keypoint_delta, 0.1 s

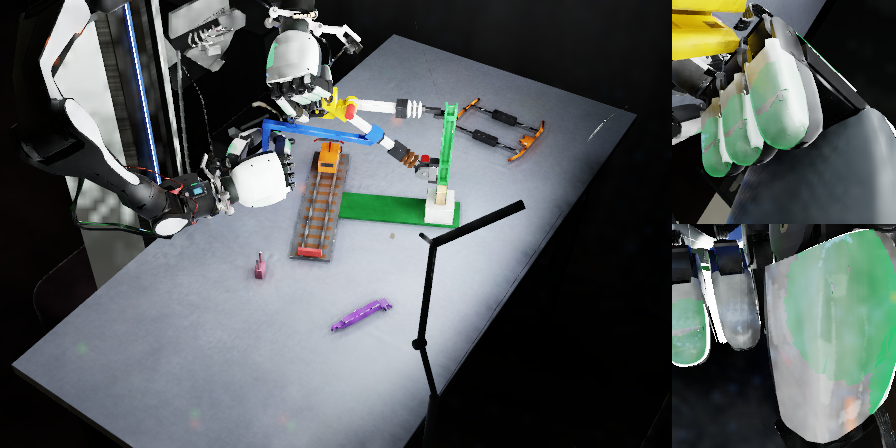R -129 885 1139, 14 -44 89, -99 -6 13, 12, tips 34 90 71, 35 53 75, 22 75 8, 38 73 -4, 53 71 -16. L -56 826 1125, -13 99 5, -15 3 -99, 12, tips 28 -92 77, 26 -53 78, 19 -74 16, 36 -73 4, 52 -73 -7. Camera 1044, 0 70 71, 100 0 0

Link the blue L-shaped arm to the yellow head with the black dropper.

R500499499489500502512502499t500500500i500500500 L491502499512500514509500493t500500500i500500500
